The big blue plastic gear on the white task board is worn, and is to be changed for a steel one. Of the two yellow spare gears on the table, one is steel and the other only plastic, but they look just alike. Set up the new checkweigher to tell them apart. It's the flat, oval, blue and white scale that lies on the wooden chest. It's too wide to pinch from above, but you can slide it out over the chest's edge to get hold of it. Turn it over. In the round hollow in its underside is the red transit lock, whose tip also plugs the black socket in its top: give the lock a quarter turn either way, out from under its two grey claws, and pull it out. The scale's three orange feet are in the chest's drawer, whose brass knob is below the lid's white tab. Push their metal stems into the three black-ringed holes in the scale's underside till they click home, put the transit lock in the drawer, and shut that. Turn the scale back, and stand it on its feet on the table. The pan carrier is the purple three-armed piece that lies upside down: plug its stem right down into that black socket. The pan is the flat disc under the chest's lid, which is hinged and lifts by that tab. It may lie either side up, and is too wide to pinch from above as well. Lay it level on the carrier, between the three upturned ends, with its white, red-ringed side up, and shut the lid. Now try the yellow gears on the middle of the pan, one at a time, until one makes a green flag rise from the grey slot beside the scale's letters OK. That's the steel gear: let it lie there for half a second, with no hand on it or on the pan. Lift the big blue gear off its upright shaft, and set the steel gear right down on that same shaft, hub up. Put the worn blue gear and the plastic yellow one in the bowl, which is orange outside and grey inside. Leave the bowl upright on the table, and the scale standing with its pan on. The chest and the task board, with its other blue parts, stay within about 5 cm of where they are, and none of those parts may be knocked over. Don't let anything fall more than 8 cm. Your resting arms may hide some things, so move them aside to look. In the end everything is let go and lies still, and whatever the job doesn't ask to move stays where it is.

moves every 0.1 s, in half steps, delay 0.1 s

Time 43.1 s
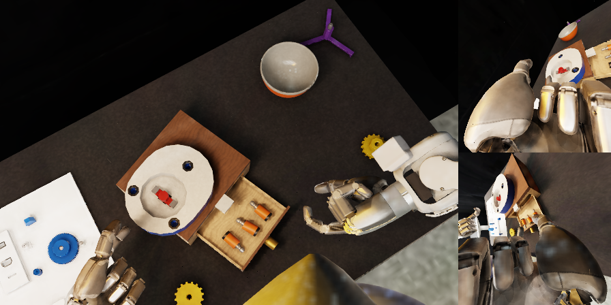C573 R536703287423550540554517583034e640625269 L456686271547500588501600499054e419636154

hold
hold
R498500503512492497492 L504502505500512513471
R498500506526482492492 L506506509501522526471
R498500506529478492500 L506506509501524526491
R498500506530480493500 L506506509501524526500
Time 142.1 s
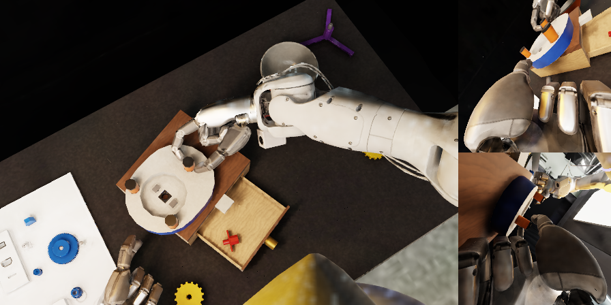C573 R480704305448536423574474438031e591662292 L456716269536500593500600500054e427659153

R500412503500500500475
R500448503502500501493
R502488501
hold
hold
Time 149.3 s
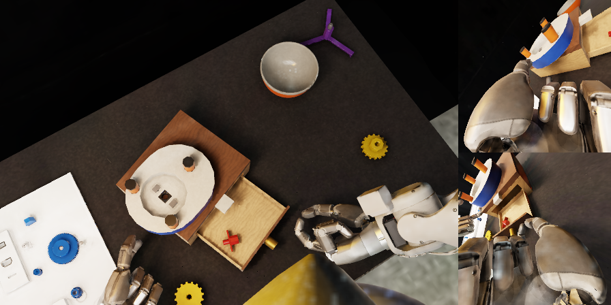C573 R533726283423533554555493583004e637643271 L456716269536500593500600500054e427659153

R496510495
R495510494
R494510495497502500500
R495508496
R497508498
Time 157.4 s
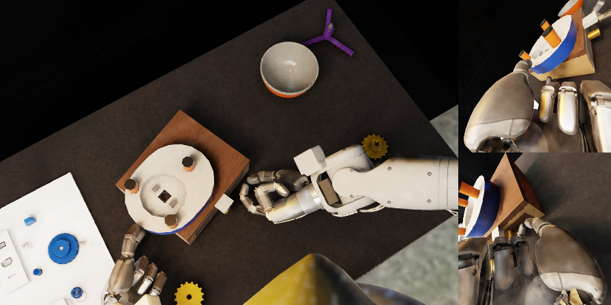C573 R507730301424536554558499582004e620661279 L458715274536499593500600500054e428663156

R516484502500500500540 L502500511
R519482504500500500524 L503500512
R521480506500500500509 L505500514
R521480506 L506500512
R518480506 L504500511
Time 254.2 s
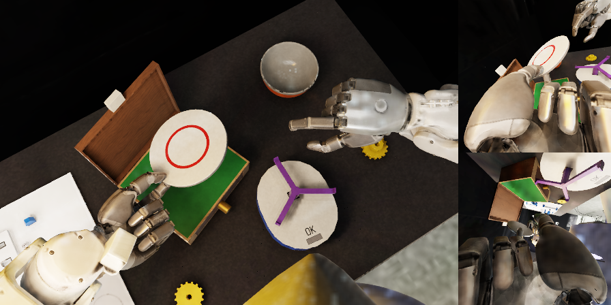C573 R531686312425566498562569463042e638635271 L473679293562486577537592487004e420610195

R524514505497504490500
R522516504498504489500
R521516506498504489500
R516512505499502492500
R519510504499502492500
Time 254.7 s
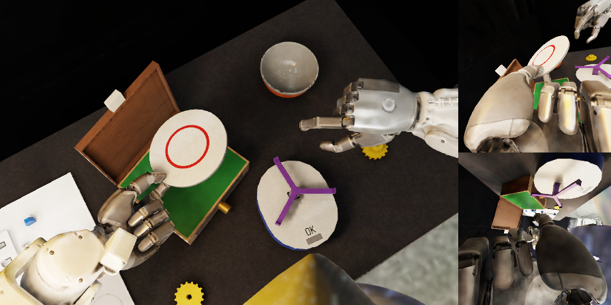C573 R536690313432573499567562459042e639632269 L473679293562486577537592487004e420610195

R522514504497504490500
R524516505497504490500
R522516507497504490500
R522516507498504489500
R524516505497504488500
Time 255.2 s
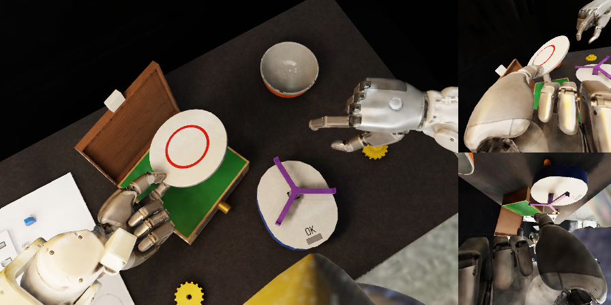C573 R542694315439579499571555456042e640629268 L473679293562486577537592487004e420610195

R518512503497502490500
R516510505498502493500
R521514506499504492500
R524516505497504490500
R524516505498504489500
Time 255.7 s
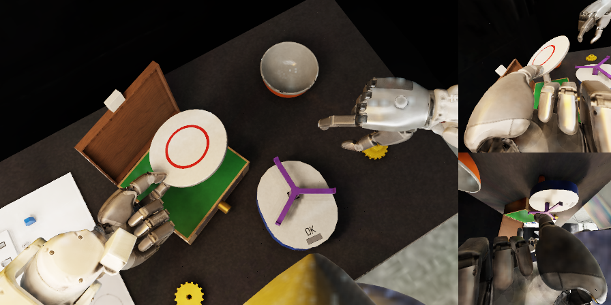C573 R547698316446584499574547452042e641627267 L473679293562486577537592487004e420610195

R524514505498504489500
R524514505496504489500
R516512505496502492500
R515510504499502492500 L510506500502502504498
R519512504499504492500 L521510498504504505498
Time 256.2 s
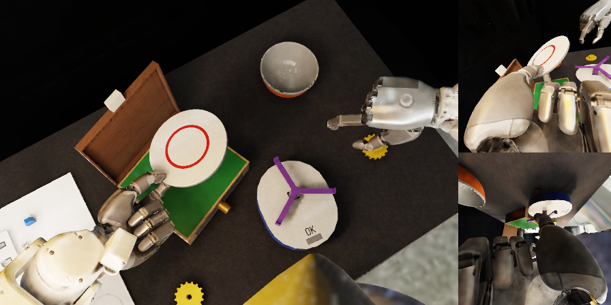C573 R553701317454589498577539449042e641626266 L473680293562486577537592487004e420610195

R521514506499504492500 L525510497504506505498
R519514504499504492500 L525510497502506507498
R519514504499502492500 L525512497502504507498
R521514506497502490500 L524512495502504507498
R519512504497504490500 L524512495502506507498
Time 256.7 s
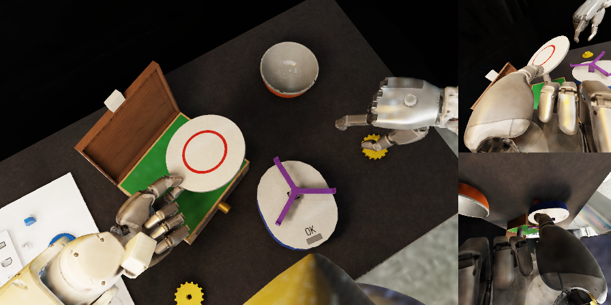C573 R558705319461592498578532446042e642625266 L480682292566487574531594488004e421610199

R516510505499502492500 L520510497502506504498
R516512505499502492500 L520510497502504504498
R519512504499504492500 L524510498504504505498
R519512504499504492500 L525512497502506507498
R519514504497502490500 L525512497502506507498
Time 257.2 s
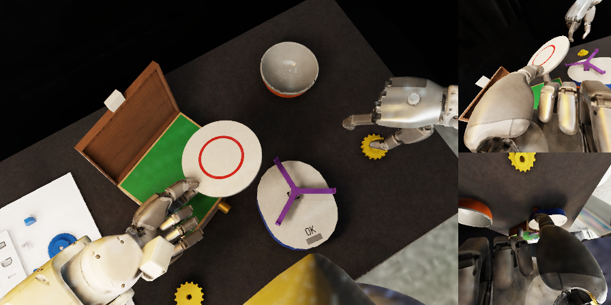C573 R563708320468595497579525443042e642624265 L486685291570489570526596489004e423611203

R521514506497502490500 L525512497502506507498
R519514504499504492500 L525512497502506507498
R519514504499504492500 L525512497504504505498
R516510505499502492500 L520510497502504504498
R515512504498502493500 L520510497501506506498
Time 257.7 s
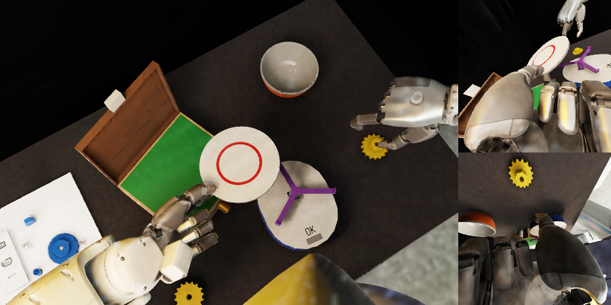C573 R568711321476597496579517440042e642624265 L492688290574491566520598491004e425612208

R516514505498502493500 L522510497502506507498
R516516505499502492500 L525512497504504505498
R516516505499502492500 L525512497504504505498
R516516505498502493500 L525512497502506507498
R515514504498502493500 L525512497502506507498
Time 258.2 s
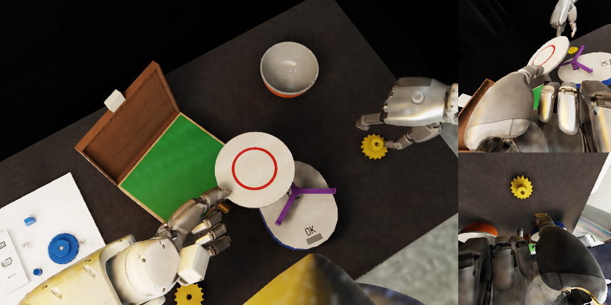C573 R572715322483598494578510438042e642625266 L499691289578494562514599492004e427612212

R516514502499504492500 L525512497502506507498
R515512504500502493500 L521510496504504505498
R512518504499502494500 L520510497504504505498
R510522503 L522514497501506506498
R509524502498500496500 L522516497502506507498
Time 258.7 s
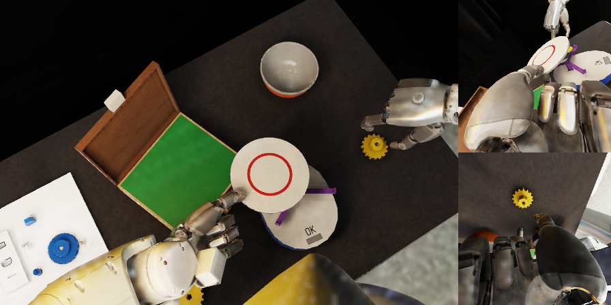C573 R576719323488599493577505437042e641626267 L505694288581497558508599494004e430614216

R508522503499500494500 L522514497504504505498
R509522502 L522514497504504505498
R509522502500502497500 L521514498502504507498
R508520503501502496500 L520512497501504506498
R506516502 L514510498
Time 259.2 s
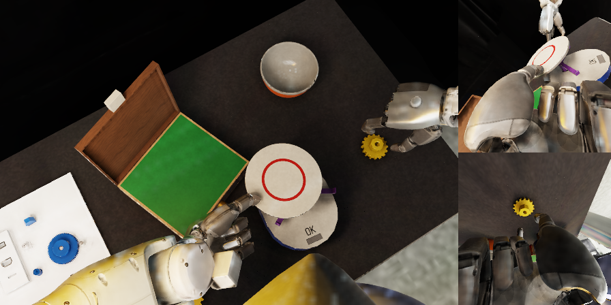C573 R578725324492599493577502436042e640629268 L511698287584500554503600496004e433615221

R503508500 L510512500503502502498
L508514499502502504498
L508514499
L507512500502502501498e500514503
L506510499
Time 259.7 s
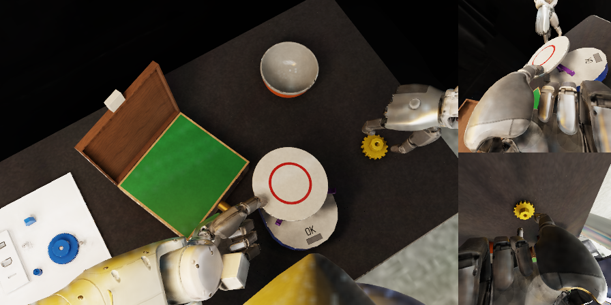C573 R579726324493599493576501435043e640630268 L514701287585501553500600497004e435617223

L504510498
L506510499500502503498
L504508501
L503506500
L503508500
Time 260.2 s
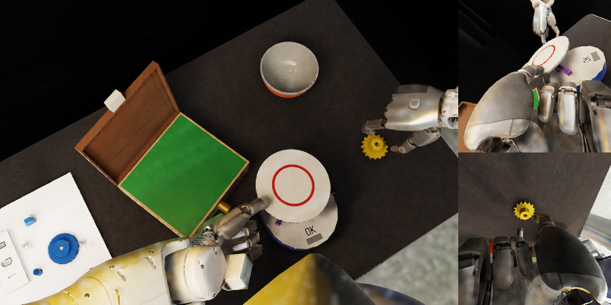C573 R579726324493599493576501436043e640630268 L515704287586502552499600497004e436620225

L503508500
L503506500502502501498
L503506500
L504506501
L504506501
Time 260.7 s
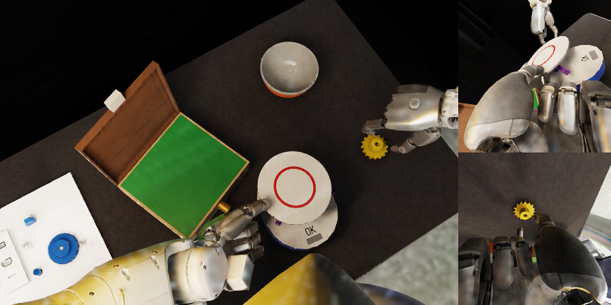C573 R579726324493599493576501436043e640630268 L516706287586502551499600498004e436621225

L503504500500500503498
L503504500
L503506500
L503506500
L502504501
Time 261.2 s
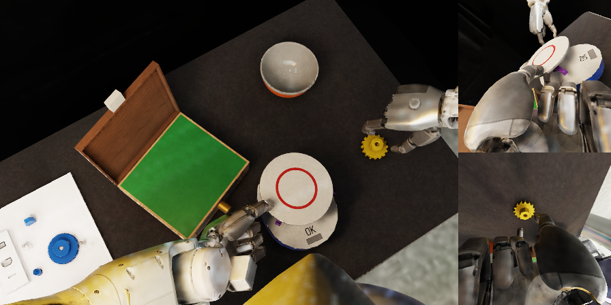C573 R579726324493599493576501436043e640630268 L517707286586503551498600498004e437622226

hold
hold
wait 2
L502506501498502499498
L503512502495502496498
L503512502494502495498
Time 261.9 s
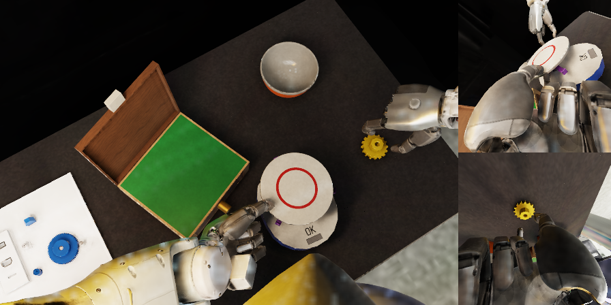C573 R579726324493599493576501436043e640630268 L517708287586503550498600497004e438623227

L503512502494502495498
L502512501
L501512498
L501512498
L502512501
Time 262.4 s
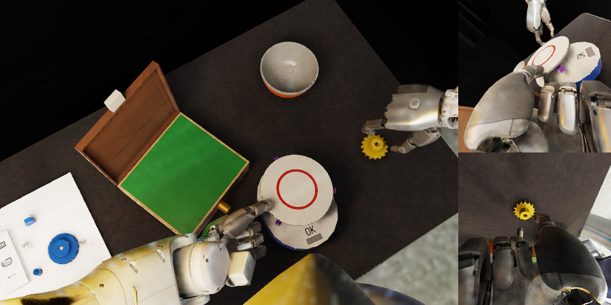C573 R579726324493599493576501436043e640630268 L518712287587503549500600494004e438625228

L500506500500500500518
L501500498500500500518
L500500500500500500511
hold
hold
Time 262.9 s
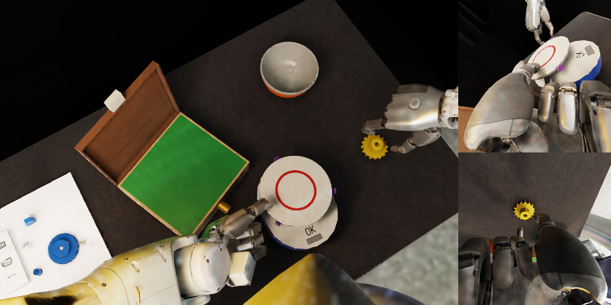C573 R579726324493599493576501436043e640630268 L518713287587503549501600494018e439626228

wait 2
L500498500
hold
L490498493
L480498487
L475498486
L480500490
L482494491
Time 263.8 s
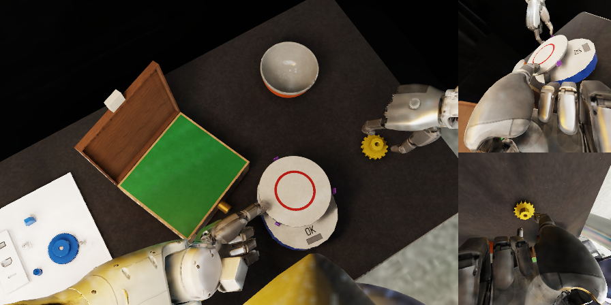C573 R579726324493599493576501436043e640630268 L514712285587503549501600494018e436624226

L480488490
L478488489
L478490489
L478458493500500500531
L477424497500500500531
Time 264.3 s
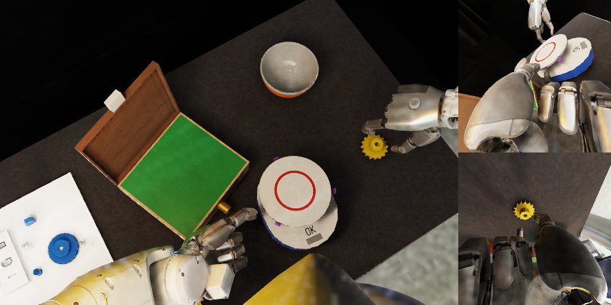C573 R579726324493599493576501436043e640630268 L509708282587503549501600494026e433620221

L484412508500498500514
L491408516e484448458
L496448509e488476473
L498488503
hold
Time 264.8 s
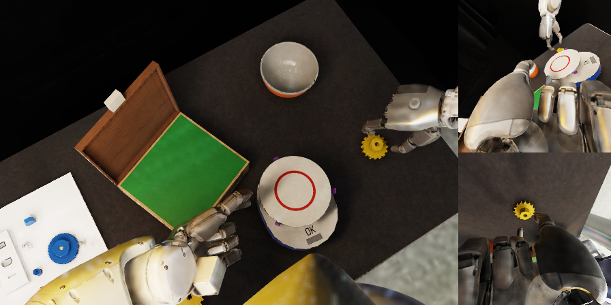C573 R579726324493599493576501436043e640630268 L506690284587502550501600494048e429609213

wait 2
Le500498500
L500498500503502502500e500498500
L500494503506506502500e500498500
L501492506509508504500e500500500
L504490505511508506500e498500499
L505488506515510506500e498500499
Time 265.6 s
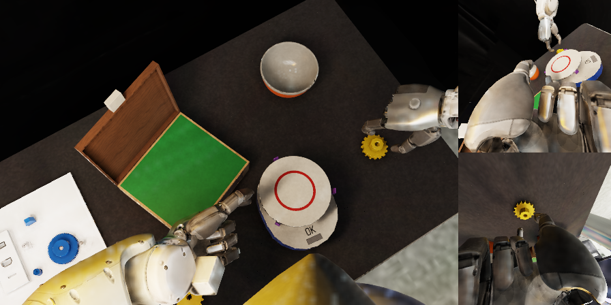C573 R579726324493599493576501436043e640630268 L506689284589502546498600499048e429608213

L504486508517512508500e500500500
L504484508518514509500e498500499
L505482506522518511500e498500499
L507482508524518511500e500500500
L507482508526520512500e500500500
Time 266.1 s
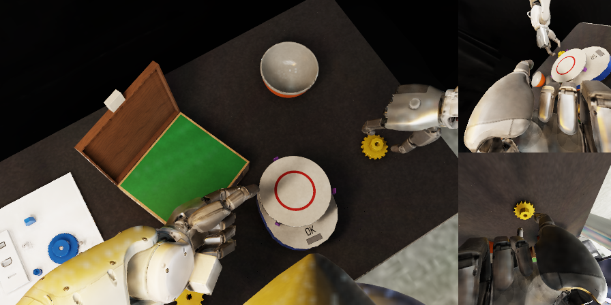C573 R579726324493599493576501436043e640630268 L507685286594503533490598518048e429608213

L506482505526522515500e500498500
L505480506526522515500e498498499
L505480506529524515500e498500499
L505484504530524517500e498500499
L503484502531526519500e498500499
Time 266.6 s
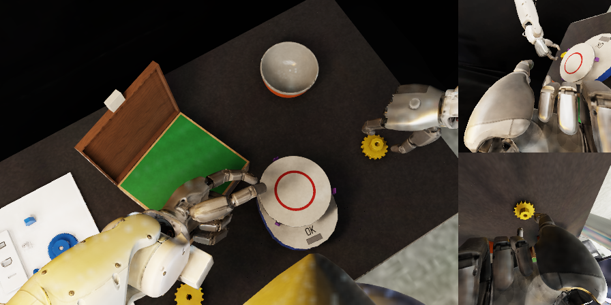C573 R579726324493599493576501436043e640630268 L509680288598511514483588545048e429608213

L503486502533526520500e498498499
L502488501533526523500e498498499
L499490502532528524500e500498497
L496492502532530524500e498500499
L494496501533528525500e498500499
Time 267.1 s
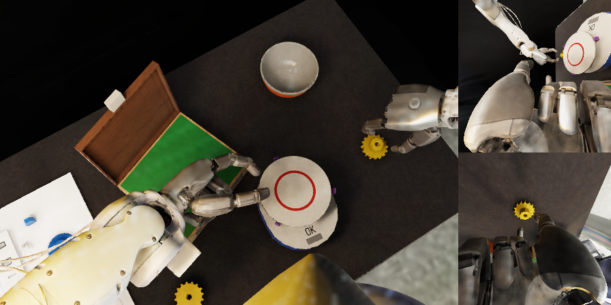C573 R579726324493599493576501436043e640630268 L509677288595531495483565574048e429608212

L490500500532528527500e500498497
L486500505531528529500e500498497
L484502505533528530500e498500499
L481506506531528531500e500500497
L477506507530528533500e498500499
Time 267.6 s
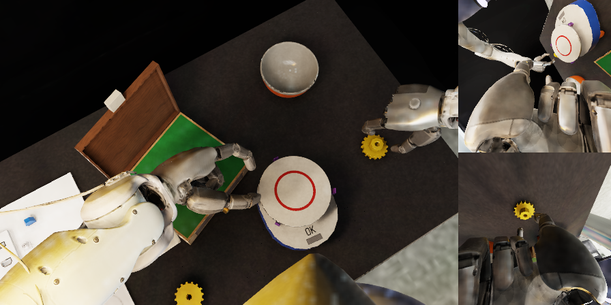C573 R579726324493599493576501436043e640630268 L506677289579559485492535593048e428608212

L472506511530526533500e500500497
L466508515529524535500e500498497
L465508516528524536500e498498499
L463506519528524536500e498500499
L458504523526522535500e498500499
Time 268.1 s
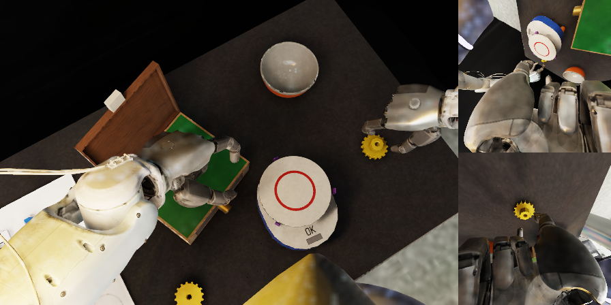C573 R579726324493599493576501436043e640630268 L497680293550586489509507599048e428608211

L453504525525520537500e498500499
L453502525524518538500e498500499
L452498527522518537500e498498499
L450496530523516535500e498498499
L449492531522514534500e498500499
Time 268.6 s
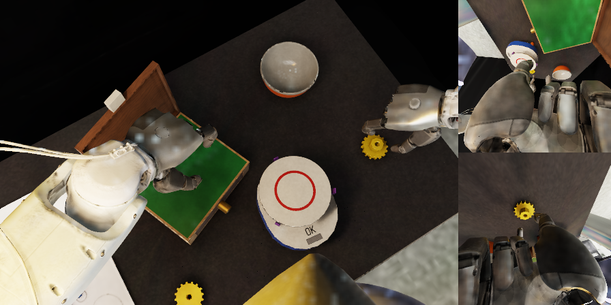C573 R579726324493599493576501436043e640630268 L485680300516599505528490595048e428608211

L450488533519512534500e498500499
L450488530519512534500e500500500
L450486530519510534500e500498497
L453482529517508530500e498498499
L455480529515508529500e498500499
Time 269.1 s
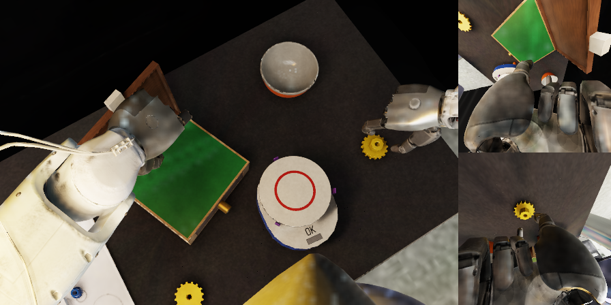C573 R579726324493599493576501436043e640630268 L471677309486596524543484589048e428607211

L457480527515508529500e498500499
L459480524513506525500e498498499
L464478521512504524500e498498499
L467478520510504523500e498500499
L470480517510502520500e500500500
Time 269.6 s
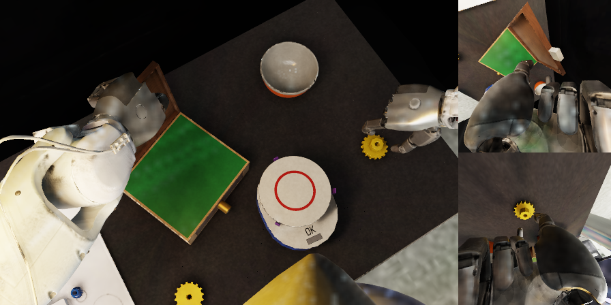C573 R579726324493599493576501436043e640630268 L460671315464585538552485584048e428607210

L475484513508502516500e498498499
L480486513508502513500e500500500
L486488509506502509500e500500500
L488490506502500507500e500500500
L492494504e500500500
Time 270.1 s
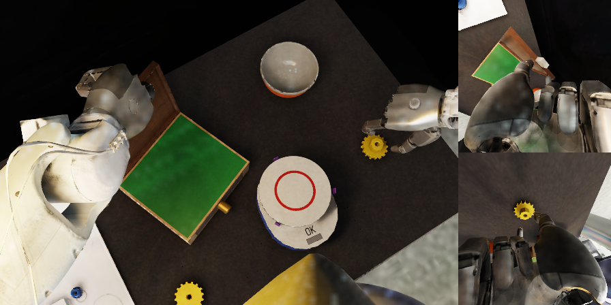C573 R579726324493599493576501436043e640630268 L454667319454577544555486582048e428607210

Le500500500
hold
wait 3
L495510506502500501500
L490518513
L491522516
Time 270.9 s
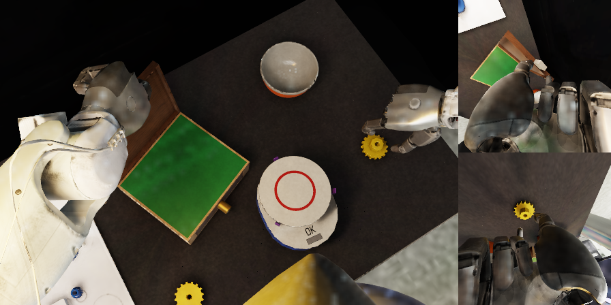C573 R579726324493599493576501436043e640630268 L453668320453576544556487582048e428608211

L493518512e514488515
L493518510e515482514
L490518513
L493516510
L498508503502502501495
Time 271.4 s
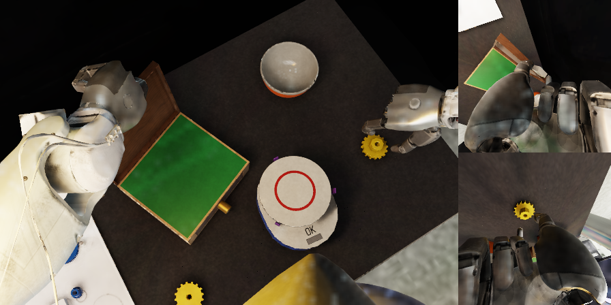C573 R579726324493599493576501436043e640630268 L451673323453576544556487582048e430607214

L503504500502502501495
L503502500500500500491e509486504
L500500500500498500491e509484504
L499498502500500500491
L500500500500500500491
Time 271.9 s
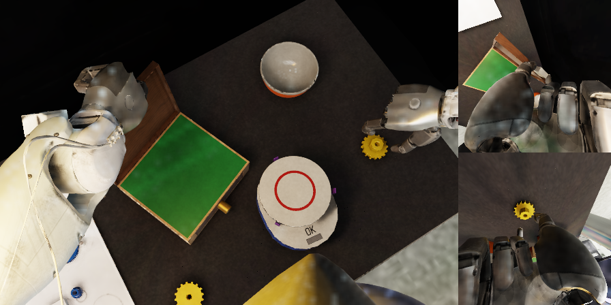C573 R579726324493599493576501436043e640630268 L451674324453576545556486582034e431606215

L500500500500500500491
L497500500500500500491
L508498493498500499495
L516498485497500498495
L520498483497500498495
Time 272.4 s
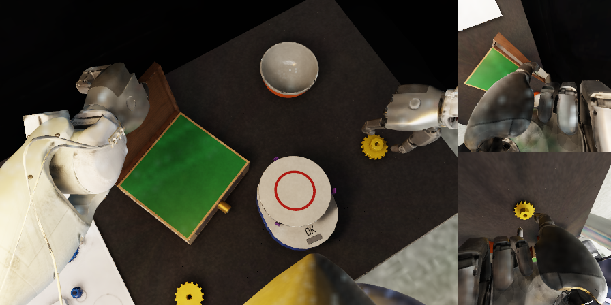C573 R579726324493599493576501436043e640630268 L452674323454577545557486581029e431606215

L514498488498500499505
L514500488497500498500
L518500483
L522500481497500498500e504486495
L513500490e506488499
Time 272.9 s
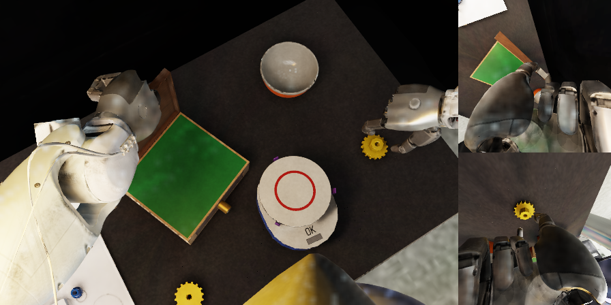C573 R579726324493599493576501436043e640630268 L457673319455578544557487581029e431604213

L511502488497500498500
L518504483495500496500
L522504481
L514502488
L514504488497500498500
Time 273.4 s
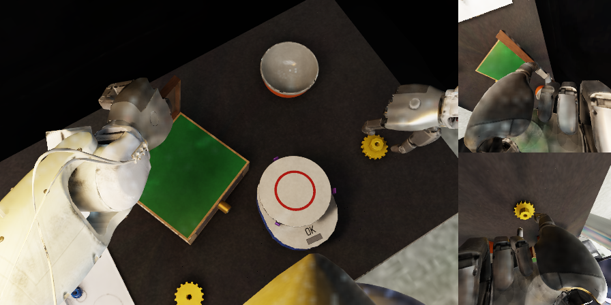C573 R579726324493599493576501436043e640630268 L462674315457580542557488581029e431602213

L519506484495500496500
L522506481
L515504486497500498500
L514506488
L518508483497500498500
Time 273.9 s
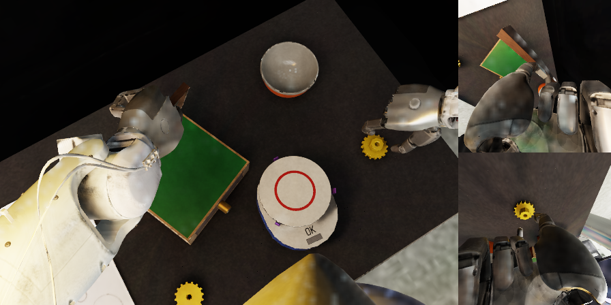C573 R579726324493599493576501436043e640630268 L466675312459582540557489582028e431602212

L520510483495500496500
L511506488
L514508488497500498500
L519512484495500496500
L520512483
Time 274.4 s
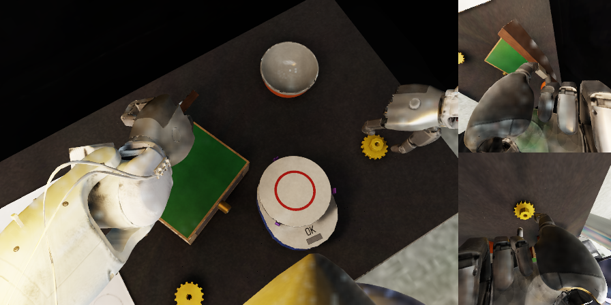C573 R579726324493599493576501436043e640630268 L471676309461584538557489582028e431602212

L512508487
L511510488497500498500
L516514485495500496500
L520514483
L511510488497500498500
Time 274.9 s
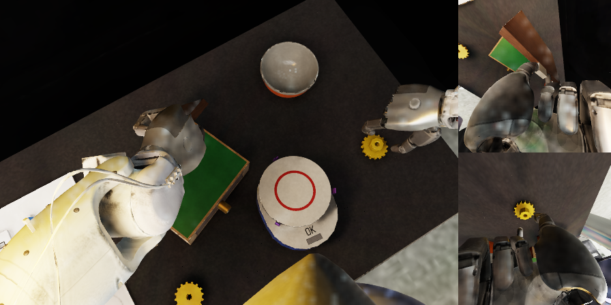C573 R579726324493599493576501436043e640630268 L475679305463585536557490582028e431603212

L511512488
L516516485495500496500
L518518483495500496500
L511512488
L510512490497498498500
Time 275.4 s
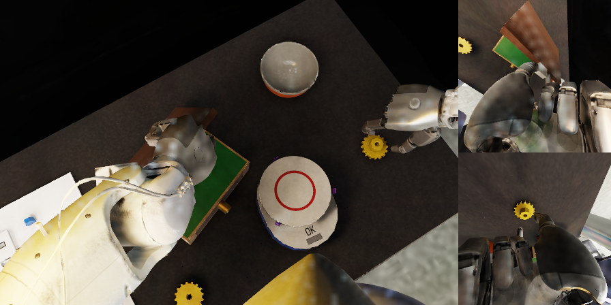C573 R579726324493599493576501436043e640630268 L479682302465587535557490582028e431604213

L515518486
L516520485496500499500
L509512492
L509514492497500498500
L514518488
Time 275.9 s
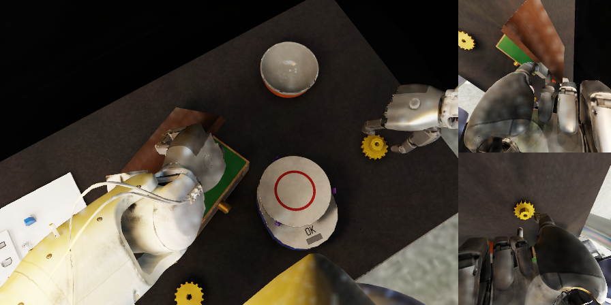C573 R579726324493599493576501436043e640630268 L483685299467589532557491582028e431605214

L515520486497500498500
L509514492
L509514492497500498500
L511520488497500498500
L514522488497500498500
